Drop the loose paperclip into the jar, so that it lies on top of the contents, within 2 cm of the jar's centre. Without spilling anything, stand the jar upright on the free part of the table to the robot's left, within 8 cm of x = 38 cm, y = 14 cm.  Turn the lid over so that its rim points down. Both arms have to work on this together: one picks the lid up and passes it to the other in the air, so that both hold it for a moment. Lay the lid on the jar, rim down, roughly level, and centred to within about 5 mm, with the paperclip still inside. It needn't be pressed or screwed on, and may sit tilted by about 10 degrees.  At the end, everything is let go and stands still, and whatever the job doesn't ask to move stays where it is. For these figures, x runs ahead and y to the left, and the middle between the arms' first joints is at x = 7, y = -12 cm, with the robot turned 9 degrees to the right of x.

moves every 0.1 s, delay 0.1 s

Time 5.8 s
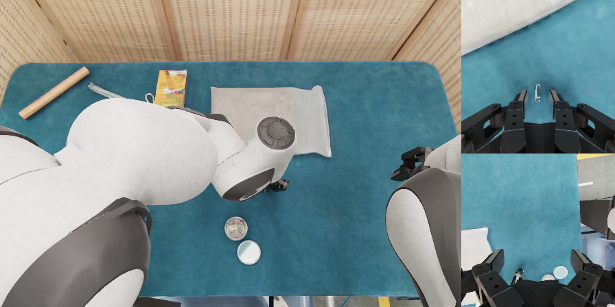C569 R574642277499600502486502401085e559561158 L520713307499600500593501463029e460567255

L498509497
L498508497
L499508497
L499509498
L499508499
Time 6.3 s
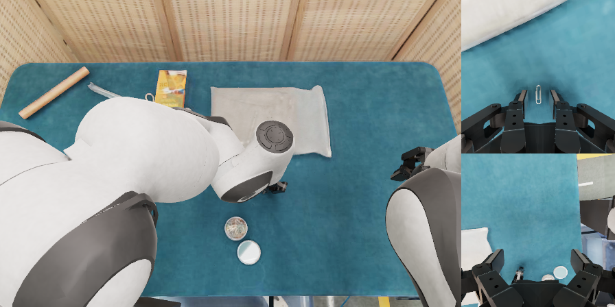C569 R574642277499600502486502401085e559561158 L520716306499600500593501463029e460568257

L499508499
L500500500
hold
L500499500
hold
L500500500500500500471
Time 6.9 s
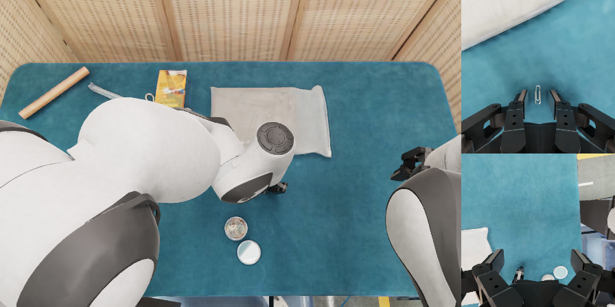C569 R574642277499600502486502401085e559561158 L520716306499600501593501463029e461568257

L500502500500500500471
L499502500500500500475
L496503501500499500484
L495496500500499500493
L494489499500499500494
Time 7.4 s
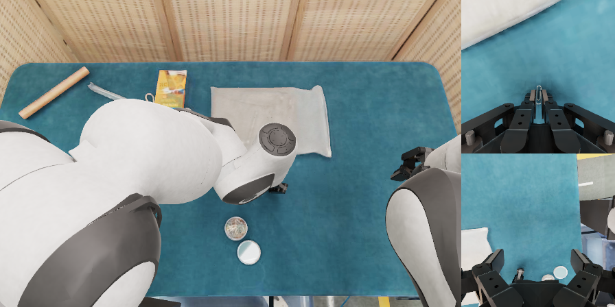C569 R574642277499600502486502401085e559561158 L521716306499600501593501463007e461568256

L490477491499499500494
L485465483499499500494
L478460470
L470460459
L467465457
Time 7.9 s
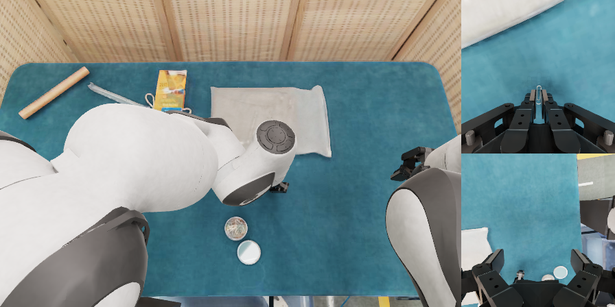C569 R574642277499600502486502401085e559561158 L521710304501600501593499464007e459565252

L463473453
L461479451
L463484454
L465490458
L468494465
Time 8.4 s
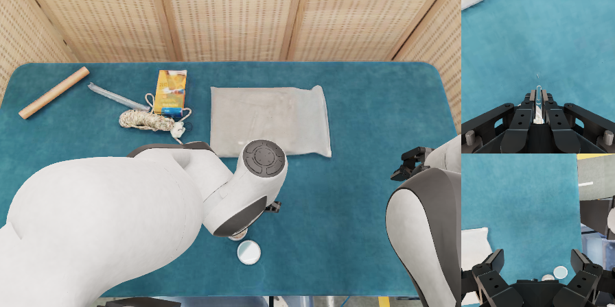C569 R574642277499600502486502401085e559561158 L514703289500600499593499464007e456557236

L472497471
L476498476
L481501481
L484502484
L487503486
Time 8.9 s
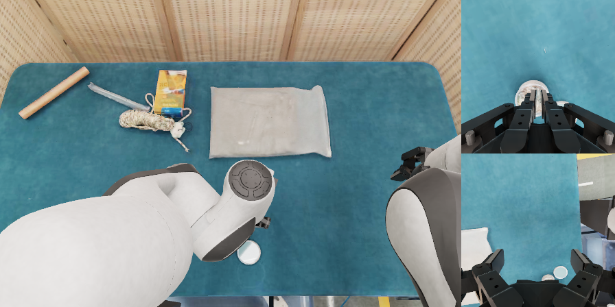C569 R574642277499600502486502401085e559561158 L508704281499600500593500464007e454555229

L488504487
L489503488
L490504490
L491506491
L492505492
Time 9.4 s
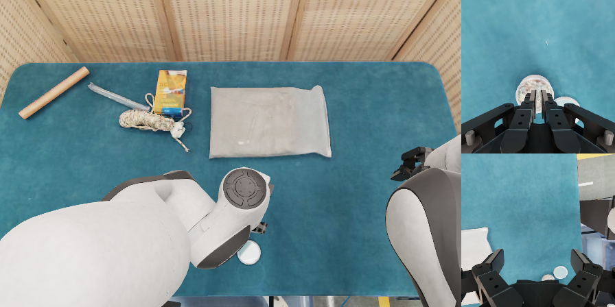C569 R574642277499600502486502401085e559561158 L506705279500600500593500463007e454555228

L493504493
L493503494
L494503494
L494502495
L495502496
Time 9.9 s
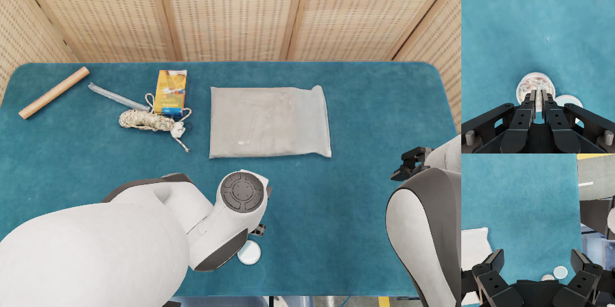C569 R574642277499600502486502401085e559561158 L506706278500600500593500463007e454555228

L496501497
L496501497
L496501497
L496501497
L496501497
L496501497
L496500499
L497499500
L497499501
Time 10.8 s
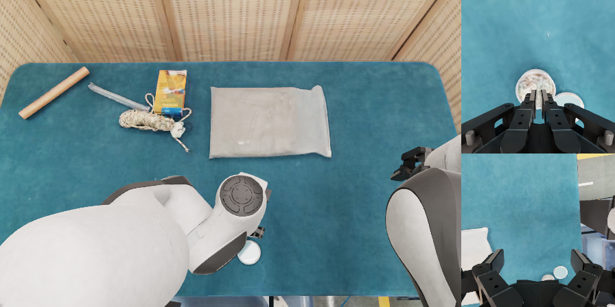C569 R574642277499600502486502401085e559561158 L505707277500600500593500463007e455555228

L498499502
L498499502
L498498502
L498499501
L498499501
L498499501
L498498501
L498498501
L498498501
L498498501
L498499501500500500540
L498499501500500500540
L499499501500501500540
L499499501500501500540
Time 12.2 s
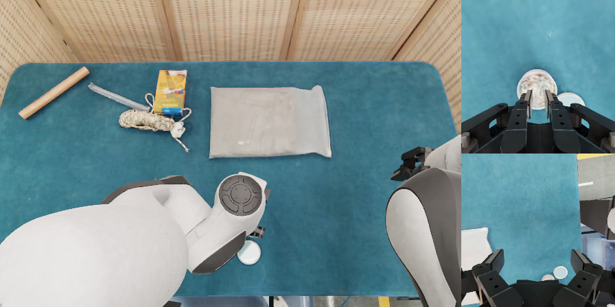C569 R574642277499600502486502401085e559561158 L505707277500600500593500464022e454555228

L499499500500501500540
L499499500500501500540
L499501501500501500540
L499504502500501500534
L498509503500501500525
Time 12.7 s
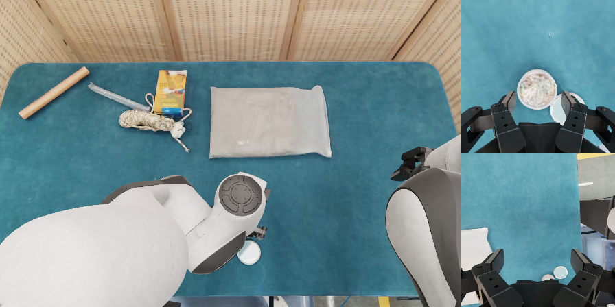C569 R574642277499600502486502401085e559561158 L505707277500600500593500463064e454555229

L499514503500500500517
L499514502499500500509
L500516502
L500516502
L501516503
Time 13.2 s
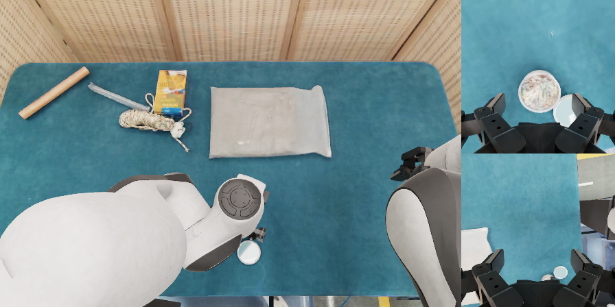C569 R574642277499600502486502401085e559561158 L504710277499600501593502462085e455556232

L502513503
L504512503
L505512503
L506511504
L506511504
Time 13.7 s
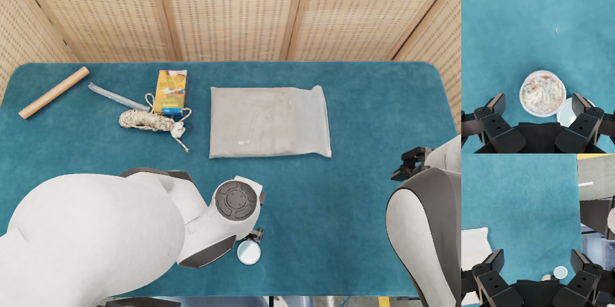C569 R574642277499600502486502401085e559561158 L503713277499600501593501462085e455557237

L505511504
L505509504
L505507504
L505505504
L505504505
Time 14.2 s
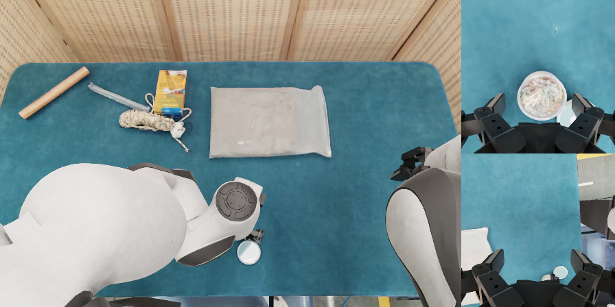C569 R574642277499600502486502401085e559561158 L503715277499600501593501463085e456558239

L504504505
L504504505
L504504504
L504504504
L504504504
L504504504
L504504504
L503504504
L502504503
L501502502
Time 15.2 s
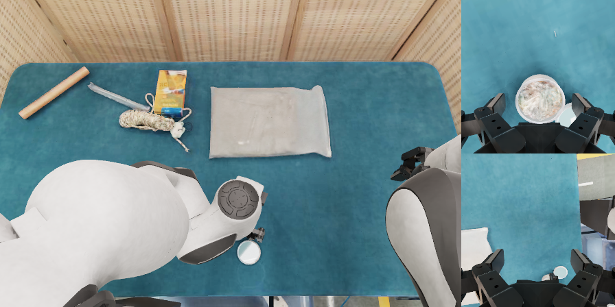C569 R574642277499600502486502401085e559561158 L504715278500600500593501463085e456559241

hold
hold
hold
hold
L499500500500500500460
L499500500500500500460
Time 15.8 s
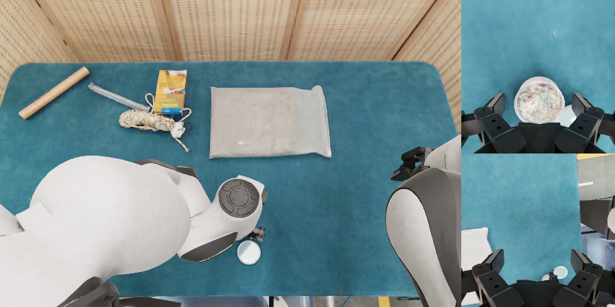C569 R574642277499600502486502401085e559561158 L504716278500600500593500463083e457559242

L499500500500500500460
L499500500500500500460
R492504499500497500460 L499500500500500500460
R484508499500494500460 L499500500500500500460
R471515498499491500460 L498493500500500500460
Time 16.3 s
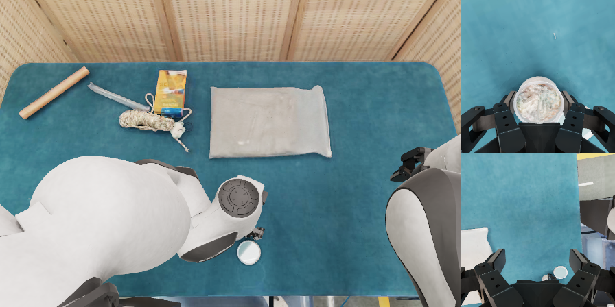C569 R574642277499600502486501401077e559561158 L504716278500600500593500463056e457559241

R460522497499489500460 L497486500500500500460
R464521498500490500460 L497484500
R463524498500490500467 L486478503500503501490
R462525498500491501476 L475474505501506501490
R462525498500492501485 L468473505501507502490
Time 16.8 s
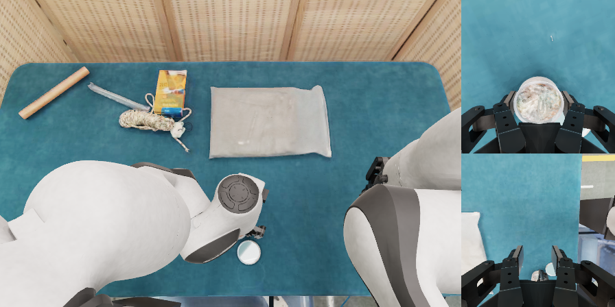C569 R562647276500600500498500400033e561561158 L505714279501600499593498463056e456558239

R462526498500492501494 L456478506502509502490
R463526498500492501500 L448484507502510502490
R462527498500492501500 L443489507502511502490
R470522498500494501500 L452492505502509502490
R470523498500494501500 L452493506502509501490
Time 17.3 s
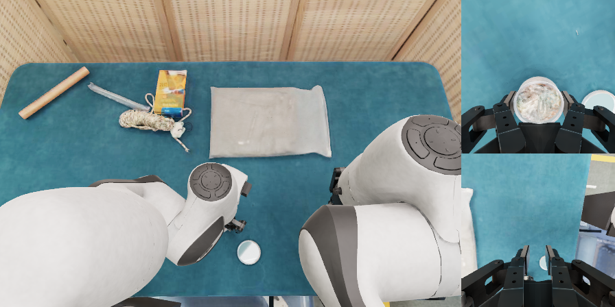C569 R549655275500600499510499400022e562560160 L492709282501600499588499453056e452555231

R470524498500494501500 L452493507502509501490
R466527498500494501500 L449494509502510500490
R472523498500495501500 L457494507502508500490
R471525498500495500500 L456494507502508500490
R470526498500494500500 L455494507502509500490
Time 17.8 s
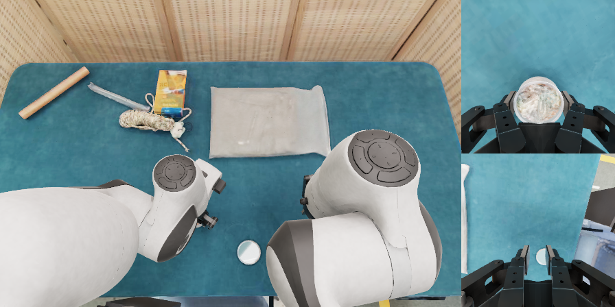C569 R539662274500600499518499402022e563558164 L477709285500600498583499444056e449554229

R467529497500494501500 L450494509502510500490
R472525497500495501500 L458494507502508500490
R472527497499495501500 L456494507503509500490
R472528497499495501500 L456494507503510500490
R469531497499494501500 L451495508503511500490
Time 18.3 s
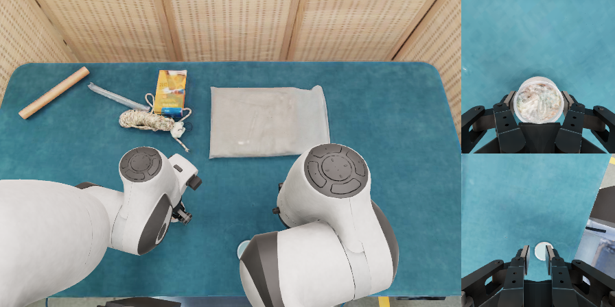C569 R530669273501600499527499404022e563556171 L463709289500600498577499436056e446554229

R474527497499495501500 L459495506502509500490
R473532496499495500500 L460497506502510500490
R472536496499494501500 L462500505502512500490
R471537495499494501500 L465502505502512500490
R471542494499493501500 L471508504502512500490
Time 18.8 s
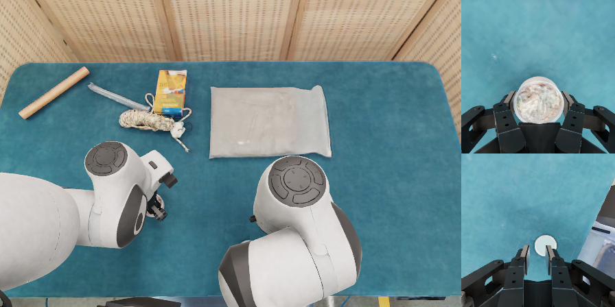C569 R521678272501600499536498407022e560553180 L449709292500600499570499428056e442554230

R471545494499492501500 L478514502501511500490
R474544494499493500500 L486517501501510500490
R478546494498491500500 L491518500500508500490
R482545495498491500500 L494516501500505500490
R486540496499492500500 L496513502500503500490
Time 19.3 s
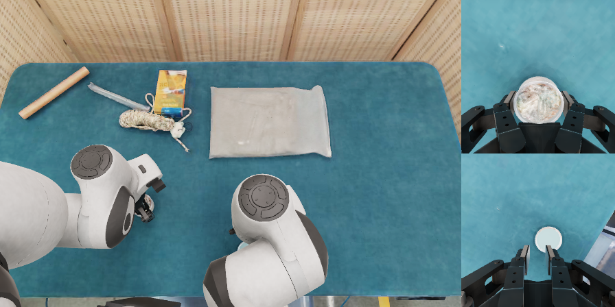C569 R513692269501600498545498411022e556552195 L442713292500600500562500422056e440555235

R489536497499492500500 L497509503
R491531498499492500500 L497506504
R492526499499493500500 L498504504
R493521500499494500500 L499503503
R494518502500495500500 L499504502
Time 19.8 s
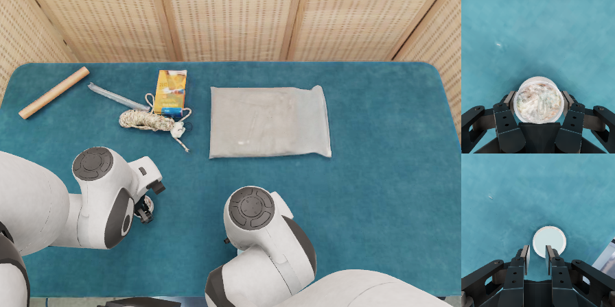C569 R511703267502600497555496416022e552554207 L441716292500600500560500420056e439556239

R495515503500495500500 L499504502
R496514503500496501500 L499504502
R497514503500496501500 L500504502
R498513503 L500504502
R499513503 L500504501
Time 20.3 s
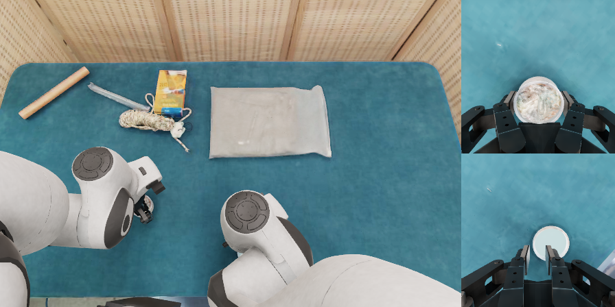C569 R510707267502600497560496420022e551555213 L441716292500600500560500420056e439556239

R499510503 L500504502500500500529
R499508503 L500504501500500500529
R499506504 L500503501500500500529
R499504504 L500503502501500500522
R499504504 L501501502501500500513
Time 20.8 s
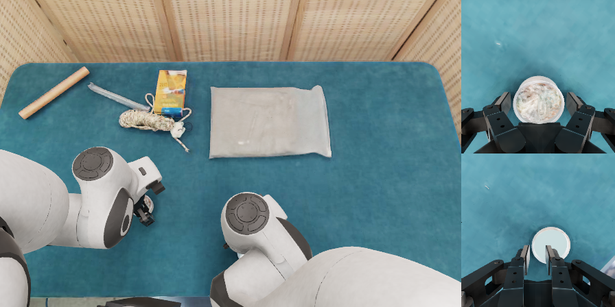C569 R510709266502600496561496421022e550556215 L441716292500600499560500420076e439557240

R499503504 L501501502501500500505
R499503504 L501501502
R499503504 L501501502
R499504504 L501501502
R499504503 L501500502
R499504503 L501500502
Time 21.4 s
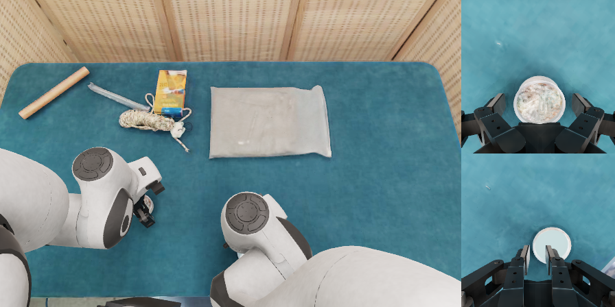C569 R510709267502600496561496421022e550556216 L441717292500600500560500420085e439557240

R499503502
R499503502
R499502502
R499502502
R499502502
R499502502
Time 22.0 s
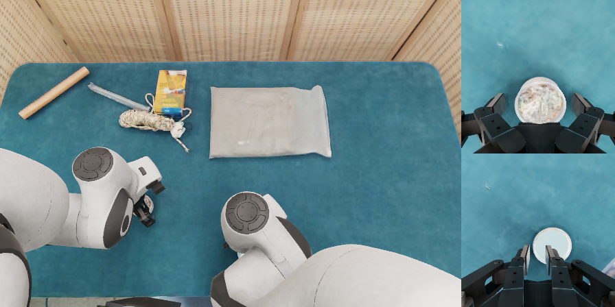C569 R509710267502600496561496421022e550556216 L441717293500600500560500420085e439557241

R499502502
R500503502
R500502502
R500502501
hold
hold
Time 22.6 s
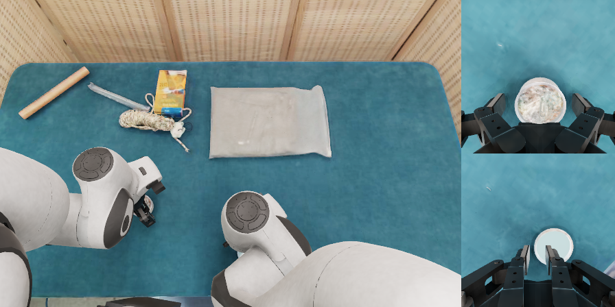C569 R509710267502600496561496421022e550556217 L441717293500600500560500420085e439557241

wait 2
R499503500
R498505500
R498508500
R498509500
R499510500
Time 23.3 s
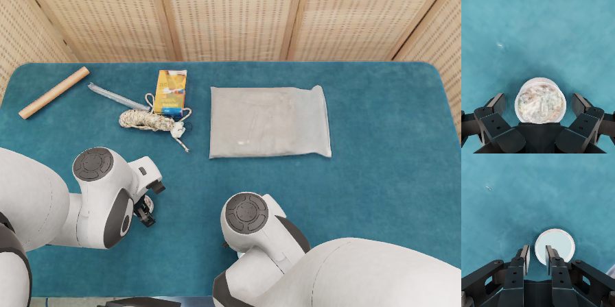C569 R509711268502600497561496421022e550557219 L441717293500600500560500420085e439557241

R498510499
R498509499
R497508499
R497507499
R497506499
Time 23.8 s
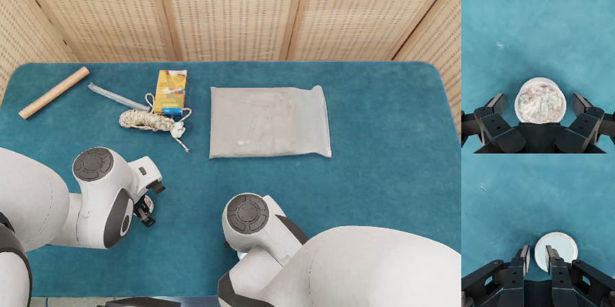C569 R510715268502600497561496420022e549558223 L441717293500600500560500420085e439557241

R497506499
R500500500
hold
hold
hold
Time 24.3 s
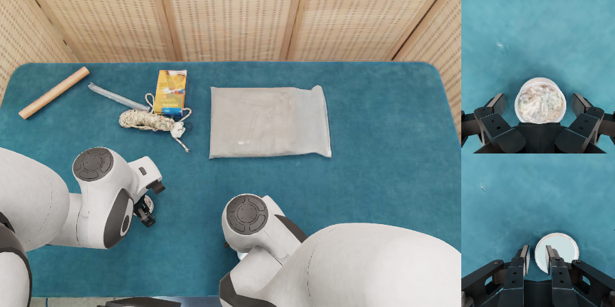C569 R510715268502600497561496421022e549558224 L441717293500600500560500420085e439557241

R500501500500500500478
R500501500500500500478
R500501500500500500481
R500502498499500500490
R500503497
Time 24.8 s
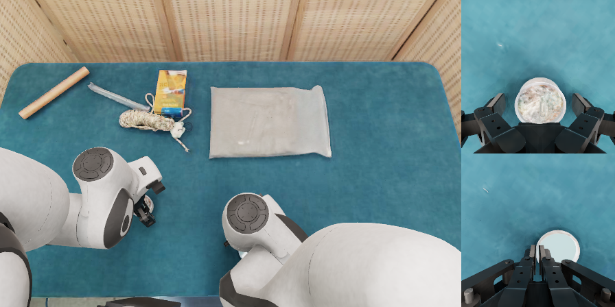C569 R510715269502600497560497420004e549558224 L441717293500600500560500420085e439557240

R500503497
R499497503 L500491500
R499491510 L500482500
R494486520500500506496 L504468499499500497500
R490481527501499511496 L508455498499500493500
R486480528503499517496 L520454496498500486500
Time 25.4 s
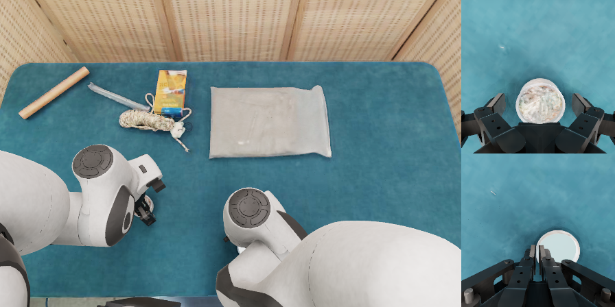C569 R508714272498600497559499420004e550558224 L442714293501600499561499421085e440556237

R483480526504498521496 L532458493498501480500
R482480521505498523496 L543466490498502475500
R481481517506498524496 L547473490497502473500
R480480516506498525496 L548476490497502471500
R479479516506498526496 L548476492497502471500
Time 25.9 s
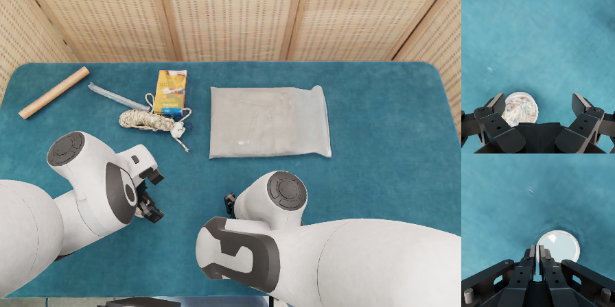C569 R502707280472596501556517419004e554558224 L453703292524597496559482422085e441553223

R479477516506498527496 L548474494498501470500
R478475516505497527496 L548472496498501470500
R478472514505497528496 L547469497499501470500
R479468513506497528496 L545467497499501470500
R482465511506498528496 L544464498499500470500
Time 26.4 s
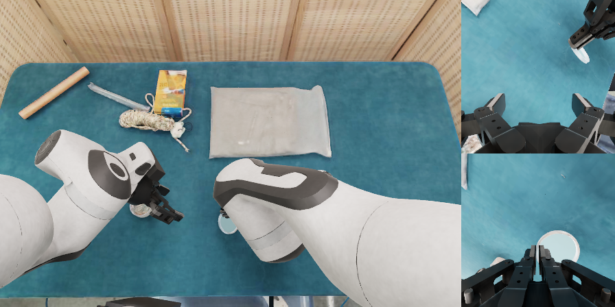C569 R497699285444583506547538420004e562558225 L468696289554584490550459423085e439552222

R486463509507498527496 L542463499499500469500
R491460508507499525496 L540461500500499469500
R495459506507499524496 L537460501500499469500
R500458502507499522496 L534460501500499470500
R503460499507499522496 L532460502500499470500
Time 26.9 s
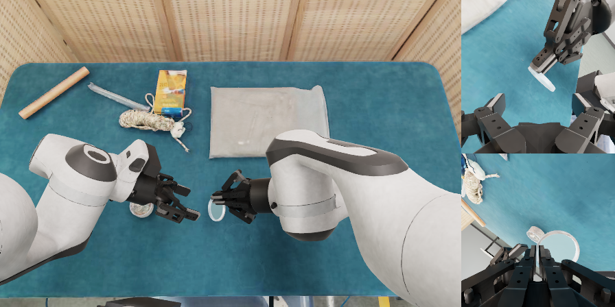C569 R492686291418556509529555422004e565556221 L481685287578561487533441426085e438552222

R508460497507499521496 L529459504499499470500
R511459496507500522496e478496481 L526458505499498469500
R514457496507500523496 L523458507499498469500
R516456496507501523496 L520458508500497469500
R518458496507501522496 L518461508500497471500
